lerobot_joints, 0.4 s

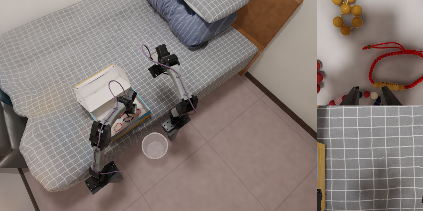R joints -14 75 91 -79 -6 -12, 276 -359 507, 47 -1 -88, -1 -100 0, 90. L joints -60 129 104 -57 -4 -23, 246 -89 259, 13 -10 -99, -59 -80 0, 18. Camera -243 28 1460, 31 -23 -92, -60 -80 0
{"right_j1.pos": -13.5, "right_j2.pos": 74.9, "right_j3.pos": 91.4, "right_j4.pos": -79.1, "right_j5.pos": -6.0, "right_j6.pos": -11.5, "right_grip.pos": 100, "left_j1.pos": -60.0, "left_j2.pos": 128.7, "left_j3.pos": 104.1, "left_j4.pos": -56.7, "left_j5.pos": -4.0, "left_j6.pos": -23.0, "left_grip.pos": 20}

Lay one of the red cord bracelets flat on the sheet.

{"right_j1.pos": -13.5, "right_j2.pos": 74.9, "right_j3.pos": 91.4, "right_j4.pos": -79.1, "right_j5.pos": -6.0, "right_j6.pos": -11.5, "right_grip.pos": 100, "left_j1.pos": -60.0, "left_j2.pos": 129.2, "left_j3.pos": 103.0, "left_j4.pos": -55.4, "left_j5.pos": -4.3, "left_j6.pos": -23.4, "left_grip.pos": 20}
